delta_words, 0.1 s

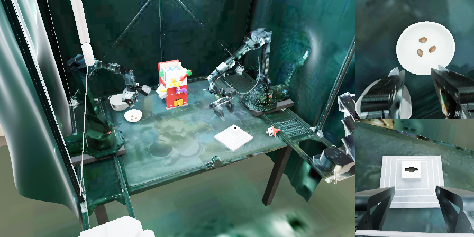R 260 819 1057, 43 71 -56, -79 -1 -62, 54. L -255 844 1199, 2 100 3, -25 3 -97, 36. Camera 936, 0 62 78, 100 0 0

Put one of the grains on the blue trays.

R right 7 down 12 near 5 tipright 1 open 1 L left 5 down 17 near 4 tipnear 2 tipleft 1 open 1
